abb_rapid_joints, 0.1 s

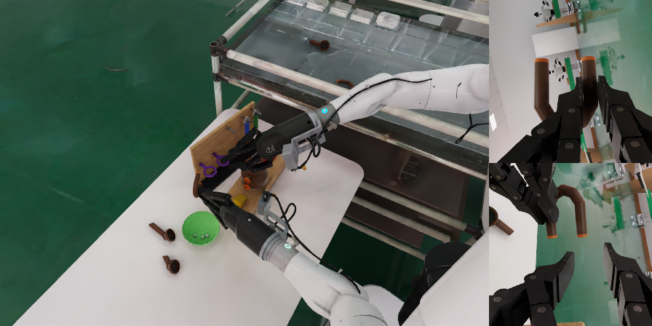R joints 52 -69 -44 71 -71 -30 -60, 498 132 269, 47 84 -28, 45 5 89, 24. L joints -26 64 62 -67 97 -56 48, 521 217 206, 99 -4 -13, -13 14 -98, 12. Camera 135 486 928, 40 -46 -79, -75 -66 0
T_ROB_R: MoveAbsJ [52.0,-68.8,-44.5,71.3,-71.0,-30.1,-60.4], vmax, fine, tool0;
T_ROB_R: g_MoveTo 24.4;
T_ROB_L: MoveAbsJ [-26.0,63.6,61.8,-67.3,97.4,-56.1,48.0], vmax, fine, tool0;
T_ROB_L: g_MoveTo 12.0;

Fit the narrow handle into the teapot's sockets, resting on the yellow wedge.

T_ROB_R: MoveAbsJ [52.1,-68.7,-44.9,71.3,-70.6,-29.7,-60.6], vmax, fine, tool0;
T_ROB_R: g_MoveTo 26.0;
T_ROB_L: MoveAbsJ [-25.8,63.9,63.0,-66.4,99.7,-57.6,48.9], vmax, fine, tool0;
T_ROB_L: g_MoveTo 10.1;
